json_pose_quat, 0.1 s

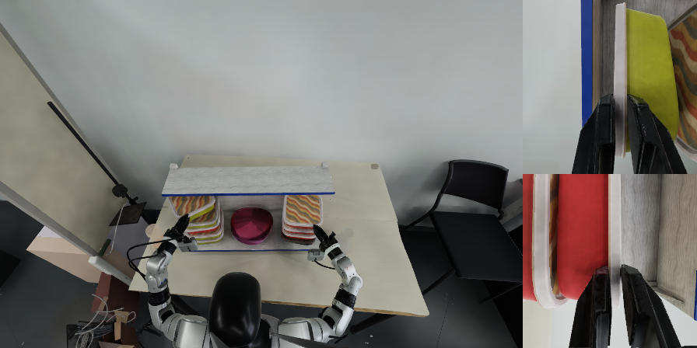R 351 -246 211, 87 50 2, -5 4 100, 9. L 340 224 292, 95 -31 0, 0 0 -100, 9. Camera -78 -62 1016, 65 3 -76, 2 -100 -1
{"right": {"position": [0.351, -0.246, 0.211], "rotation": [0.377, 0.331, 0.615, 0.609], "gripper": 0.009}, "left": {"position": [0.340, 0.224, 0.292], "rotation": [0.414, -0.417, 0.573, -0.572], "gripper": 0.009}}

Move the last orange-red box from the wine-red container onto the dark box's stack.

{"right": {"position": [0.351, -0.247, 0.205], "rotation": [0.376, 0.334, 0.620, 0.602], "gripper": 0.000}, "left": {"rotation": [0.413, -0.417, 0.572, -0.573], "gripper": 0.000}}
